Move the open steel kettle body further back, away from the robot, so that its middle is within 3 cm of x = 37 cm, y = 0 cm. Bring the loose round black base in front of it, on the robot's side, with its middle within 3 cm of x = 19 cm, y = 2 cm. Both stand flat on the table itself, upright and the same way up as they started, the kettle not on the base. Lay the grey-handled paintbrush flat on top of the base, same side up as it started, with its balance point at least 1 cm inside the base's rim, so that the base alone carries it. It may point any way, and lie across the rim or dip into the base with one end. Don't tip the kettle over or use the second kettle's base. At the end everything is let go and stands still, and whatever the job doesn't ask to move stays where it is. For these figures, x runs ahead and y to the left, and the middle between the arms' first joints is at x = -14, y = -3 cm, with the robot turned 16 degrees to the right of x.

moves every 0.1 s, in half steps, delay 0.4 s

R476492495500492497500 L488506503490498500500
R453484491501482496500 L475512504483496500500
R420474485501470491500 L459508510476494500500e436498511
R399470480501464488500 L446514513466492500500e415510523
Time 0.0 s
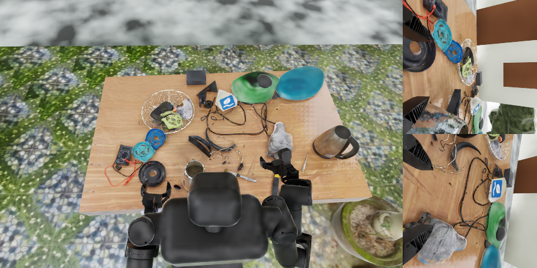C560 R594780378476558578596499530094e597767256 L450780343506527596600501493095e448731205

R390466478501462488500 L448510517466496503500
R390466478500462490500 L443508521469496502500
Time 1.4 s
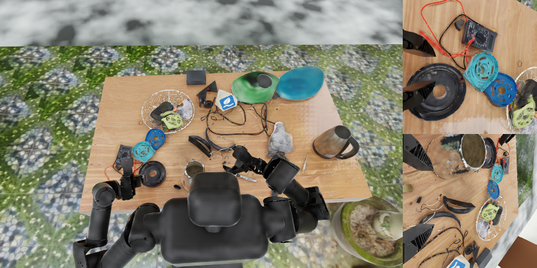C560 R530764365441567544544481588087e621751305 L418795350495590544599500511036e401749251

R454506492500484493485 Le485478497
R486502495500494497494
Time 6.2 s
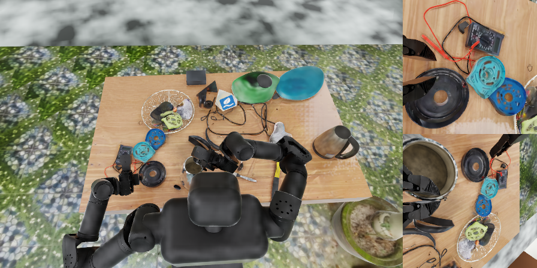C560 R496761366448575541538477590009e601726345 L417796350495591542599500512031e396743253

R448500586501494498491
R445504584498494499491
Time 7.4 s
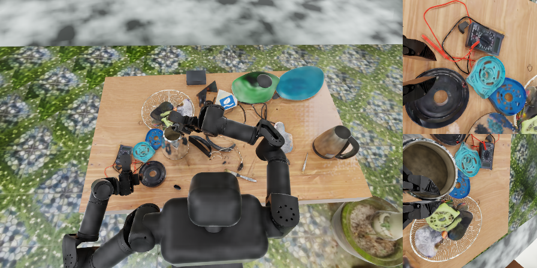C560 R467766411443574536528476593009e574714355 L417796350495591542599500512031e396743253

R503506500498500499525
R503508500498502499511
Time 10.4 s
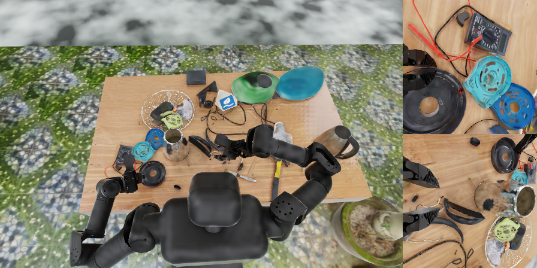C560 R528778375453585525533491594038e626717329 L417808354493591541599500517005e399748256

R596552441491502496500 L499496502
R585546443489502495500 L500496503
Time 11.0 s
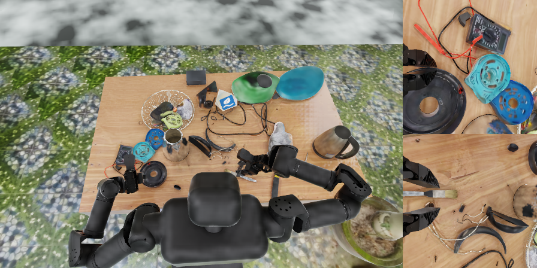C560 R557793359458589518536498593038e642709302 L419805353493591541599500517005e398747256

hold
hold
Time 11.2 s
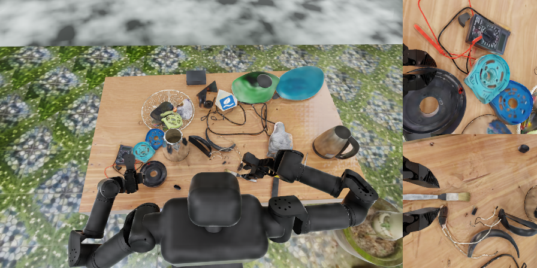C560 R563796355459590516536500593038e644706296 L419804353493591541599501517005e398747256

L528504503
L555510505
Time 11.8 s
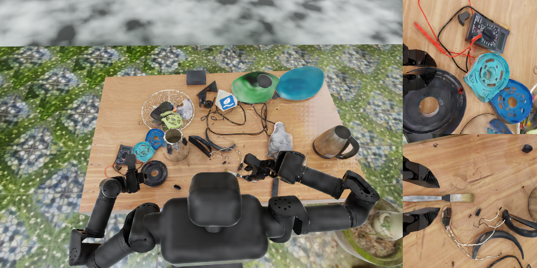C560 R564797354459590516537500593038e644705295 L422805354491591541598501517005e398748257

L543502526499538502496e477482560
L533502526500538500496
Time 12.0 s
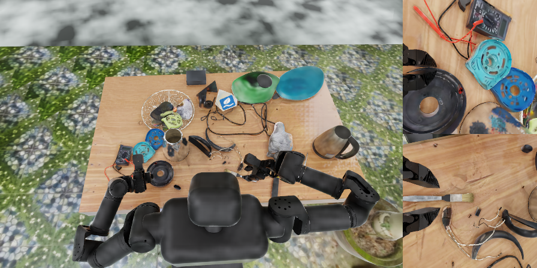C560 R564797354459590516537500593038e644705295 L431806355493591542599501514005e400750260

L530502527500538500496
L530502527499538502496
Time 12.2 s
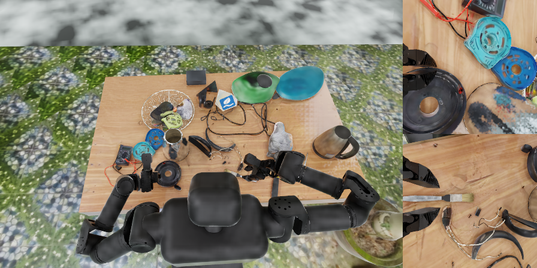C560 R564797354459590516536500593038e644705295 L440807357498591542600500504005e400752265

L532500528502538501496
L533500526502536501496e486472554
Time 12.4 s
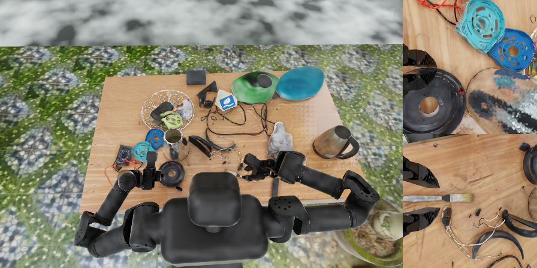C560 R564797354459590516536500593038e644705295 L445807360506591542599500486005e397750272

L532502520500532500496e482464553
L525502520499530502496
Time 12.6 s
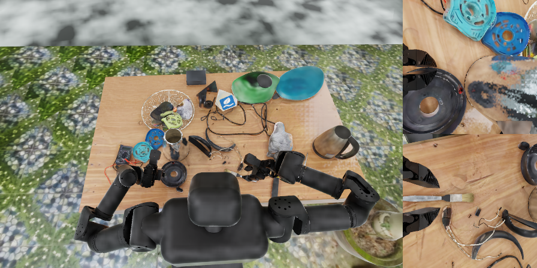C560 R564797354459590516536500593038e644705295 L448807362510591541597500476005e397749276

L515502510499516502515
L504500505500504500515e496492509
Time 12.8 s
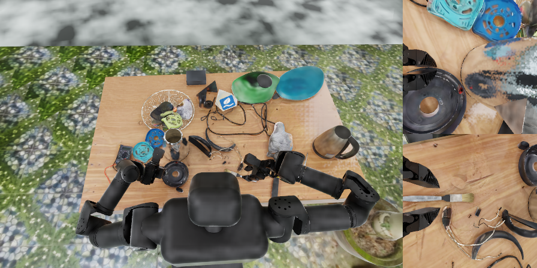C560 R564797354459590516536500593038e644705295 L452807364516591539593500462005e397748281

L500502500500500500512e494492501
L497502500500500500505
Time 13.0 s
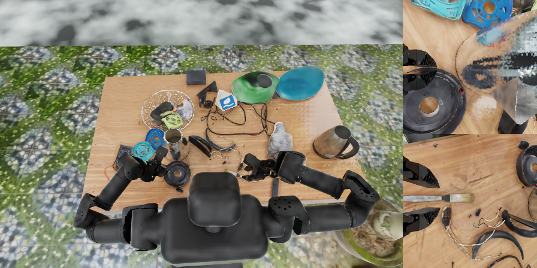C560 R564797354459590516536500593038e644705295 L455808366520591537588500452005e395745286

hold
hold
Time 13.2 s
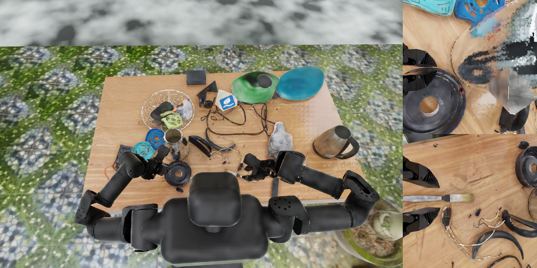C560 R564797354459590516536500593038e644705295 L456807367522591536585501448010e395745289

hold
hold
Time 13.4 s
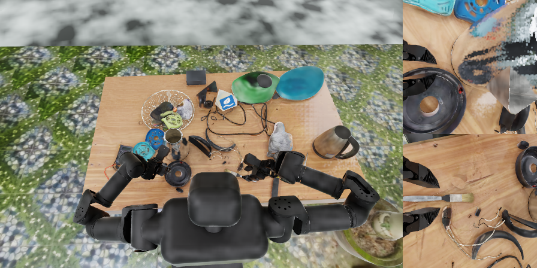C560 R564797354459590516536500593038e644705295 L456807367522591537585501448018e394744289

hold
hold
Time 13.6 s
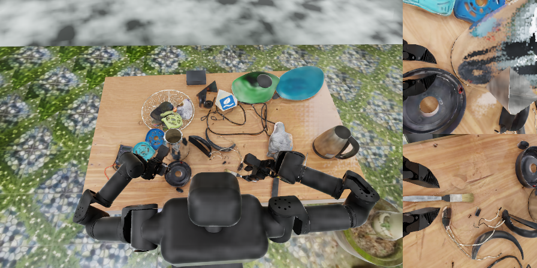C560 R564797354459590516536500593038e644705295 L456808367522590537585501448018e394744289

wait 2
L494476491
L487452481
L505442459498492503500
L528448437494484505500e481466499
L560476423490480503493e494488505
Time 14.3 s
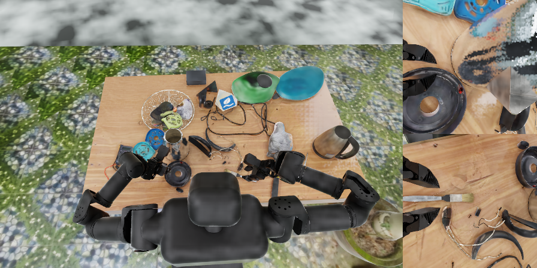C560 R564797354459590516536500593038e644705295 L456806366522591536585500448018e393742288

L570498420488476506493
L588508411486476502491
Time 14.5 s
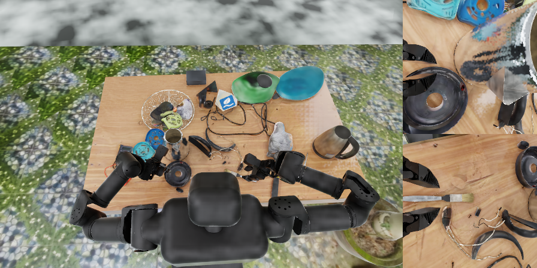C560 R564797354459590516536500593038e644705295 L455800363520591536587501451018e392740288

L590506412486478502494
L588510411484478501495e514498552
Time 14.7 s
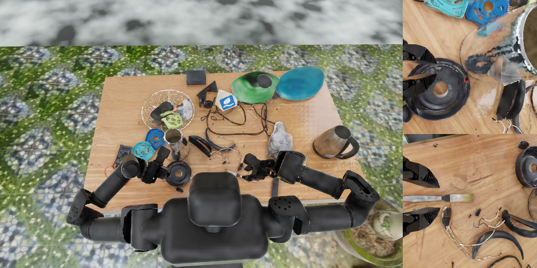C560 R564797354459590516536500593038e644705295 L459797357517592535590500456018e391739288

L585510416486476502500
L553528442492484504500e504456594
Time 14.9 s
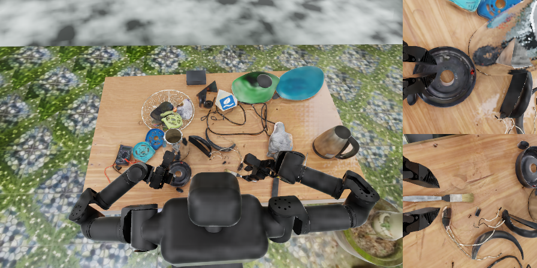C560 R564797354459590516536500593038e644705295 L465797350511594533594501466013e393742288

L535550454495490507500e517490556
L517556470
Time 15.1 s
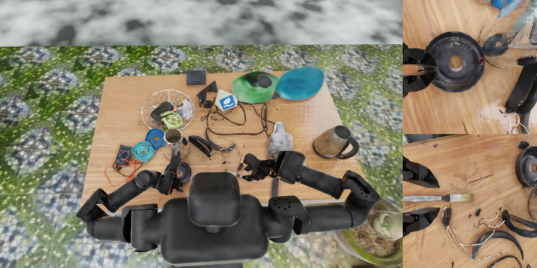C560 R564797354459590516536500593038e644705295 L474798341507596528597500474007e396745290

L504552488
L488532499
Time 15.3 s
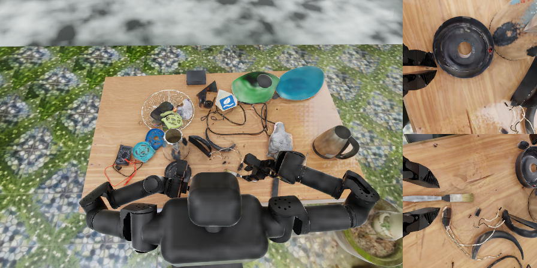C560 R564797354459590516536500593038e644705295 L481800335506597526598499482004e396743298

L480512498
L472502505
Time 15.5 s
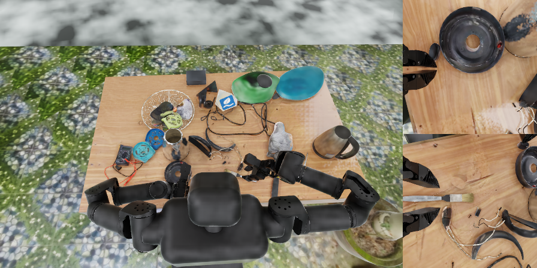C560 R564797354459590516536500593038e644705295 L484805331503597525599501484004e398742302

L474498506e480466498
L487496505e488476503
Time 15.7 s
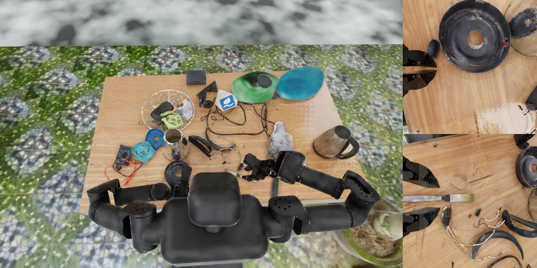C560 R564797354459590516536500593038e644705295 L484809331503597524599501484003e398742302

L496496502
hold
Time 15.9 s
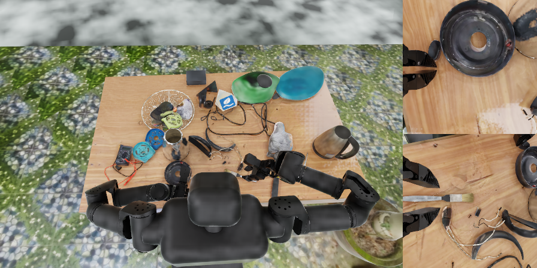C560 R564797354459590516536500593038e644705295 L482811331503597524599501484003e396741301

hold
R484510506500500497500 L506476499
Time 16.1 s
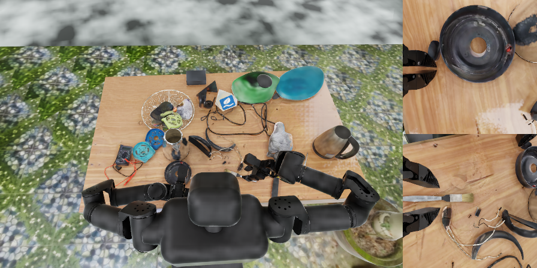C560 R564797354459590516536500593038e644705295 L479811331503597524599501484003e395738301

R466520510498498496500 L508452499
R452526520500496497500 L485432504504502498500
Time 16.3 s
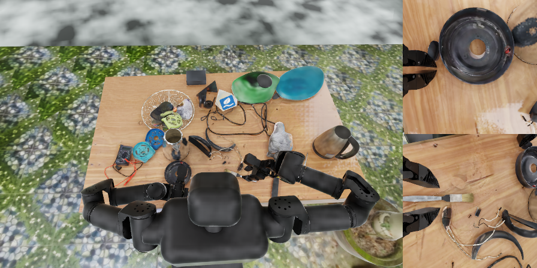C560 R564797354459590516536500593038e644706296 L479810332502597524599502484003e394737301

R451528527501496496500 L460424504507504497500
R453530521498496496495 L427442507510506497500
R456530520498496496495 L408460508511506498500
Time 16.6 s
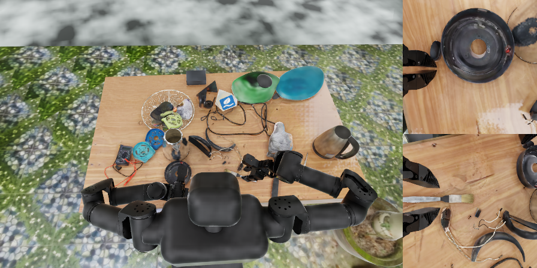C560 R560799354460591514535501594038e643709300 L480806331502597523599501484003e394736301

R475530514 L393470509512504501500
R489526509 L398470506513506499500
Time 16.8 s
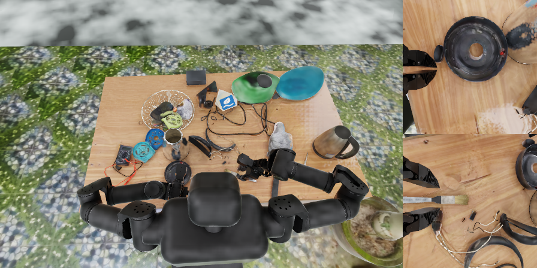C560 R557802356461591514534500594038e641713305 L477801331503597524599501483003e391732299

R502528504 L393470505512506501500
R502528501 L393470505509506501500
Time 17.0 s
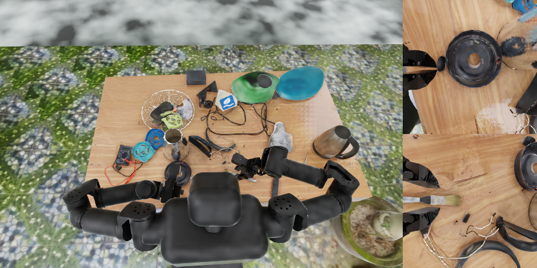C560 R552805358462592513532500595036e637717311 L470796331506596527598499481003e386722292

R504518501501500498466 L392470507512504501500
R503508502501500498466 L391472508512504501500
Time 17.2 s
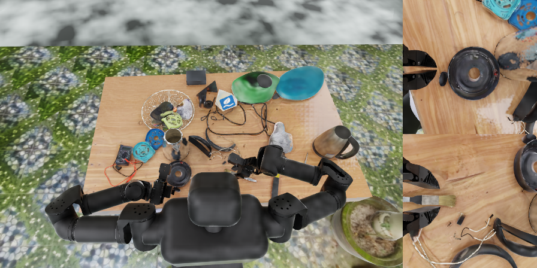C560 R549807359462592512532500595034e635720314 L459793332508595530598499479003e381710281

R502502501500502500475 L403478502507502500500e539428422
R502500501500502500478 L414480503507502500500e536442442
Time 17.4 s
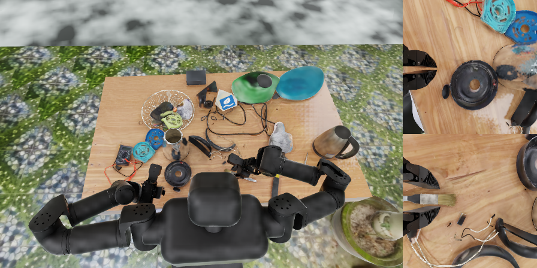C560 R549811359462592512532500595034e635721314 L447790332510594534597499475003e382695265

R502500501498500499478 L450490501
R502500501498500499478 L481498499
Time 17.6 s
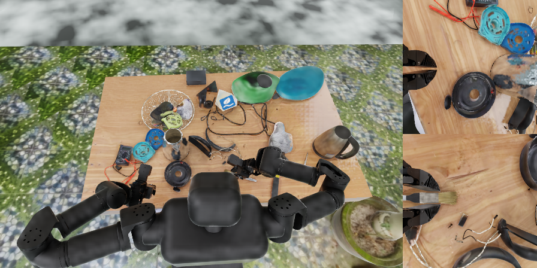C560 R549811359463592512532500595023e635722314 L439787333511592537596499473003e384688257

R503478502
R503456502
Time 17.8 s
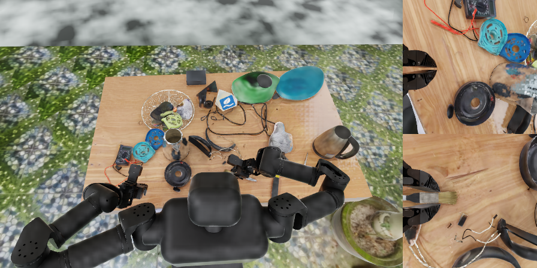C560 R549811359463592513532500595022e635722314 L428784333513591540596500471003e388681249

R500434507
R497428508
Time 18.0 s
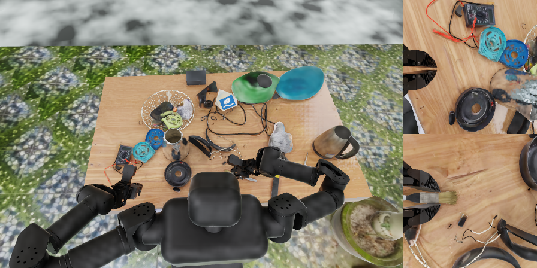C560 R549811359463592512532500595022e634722315 L426784333512591541596500472003e390679247

R497454508e502496497
R497482508e501506496
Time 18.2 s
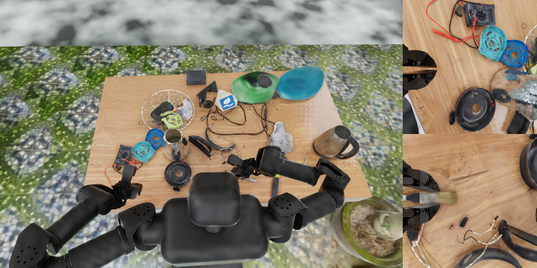C560 R549809358463592511532501595022e635721315 L426784333512591541596500472003e390679247

hold
hold
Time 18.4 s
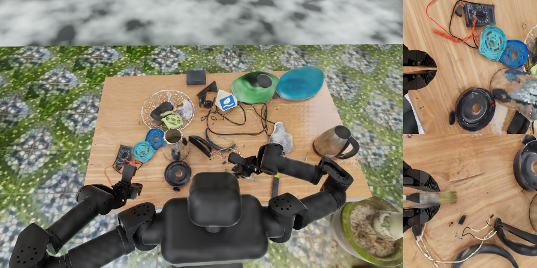C560 R549801358463592511532502595022e635718314 L426784333512591541596500472003e390679247

hold
hold
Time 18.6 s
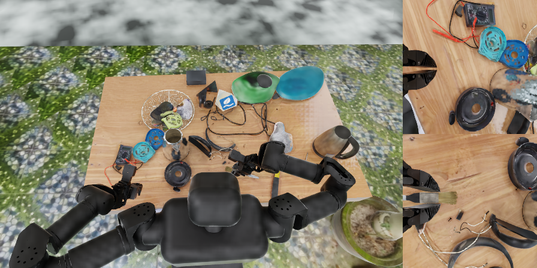C560 R550799359463592512532500595022e636718314 L426784333512591541596500472003e390679247

hold
hold
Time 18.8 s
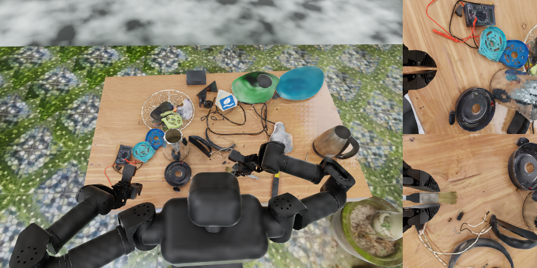C560 R549799359463592512532500595022e635719315 L426784333512591541596500472003e390679247

hold
R474498499
R448496497
R415494498
R400494500502498501490
R385494496
R387496496
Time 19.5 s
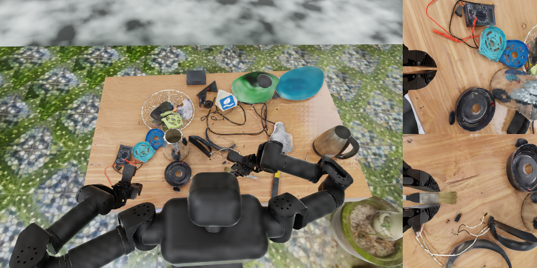C560 R546799358463592512532500595022e633721317 L426784333512591541596500472003e390679247

R387496496497498500490
R390496495e404502566
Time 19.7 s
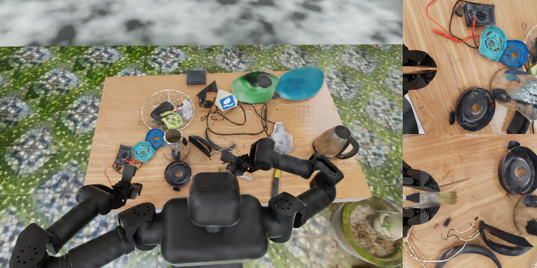C560 R537798358463592512532500595022e627725324 L426784333512591541596500472003e390679247

R391496498500498500490e404486562
R395500499
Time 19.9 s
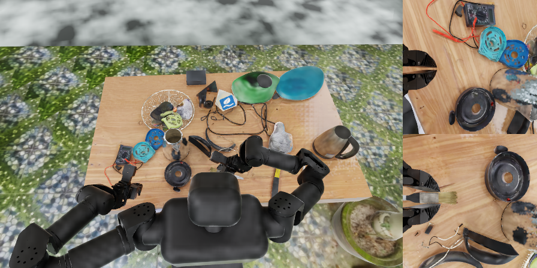C560 R525798357463592513531499595022e618731331 L426784333512591541596500472003e390679247

R392500499
R391500501500498497490
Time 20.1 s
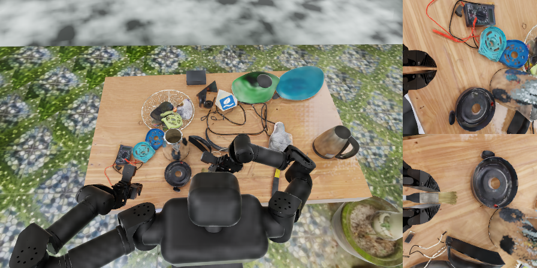C560 R509797356462592511530501595022e605734339 L426784333512591541596500472003e390679247

R393500512e394474532
R392502517500498500490e397466524
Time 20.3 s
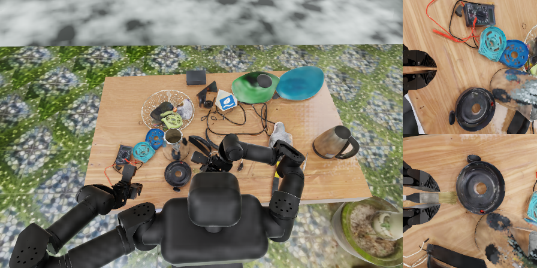C560 R501796356462592511529500596022e597733343 L426784333512591541596500472003e390679247

R409516524
R420526522
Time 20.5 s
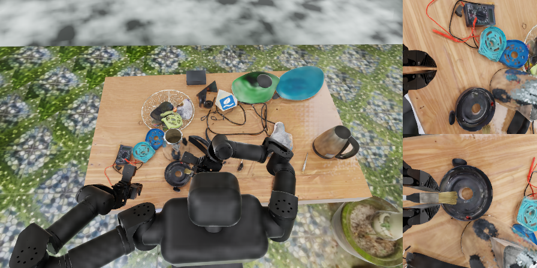C560 R490796356462592511528500596022e586733347 L426784333512591541596500472003e390679247

R441536517
R456538513
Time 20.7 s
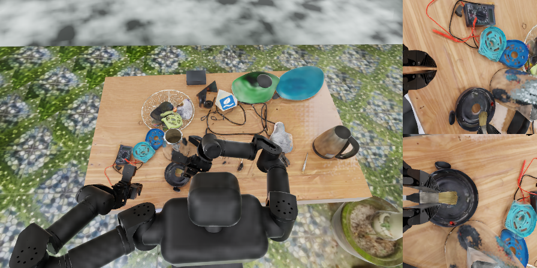C560 R478796356462592510527501596022e575731350 L426784333512591541596500472003e390679247

R481536509e472496497
R495532504e487494501
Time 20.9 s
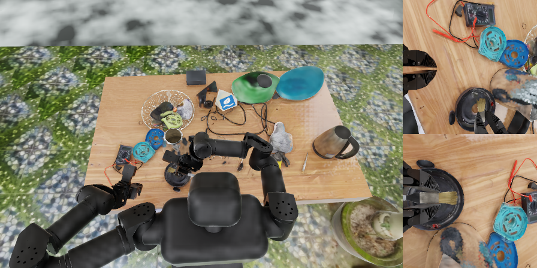C560 R466798359461592510527501596022e564729351 L426784333512591541596500472003e390679247

R504518505
R504508505
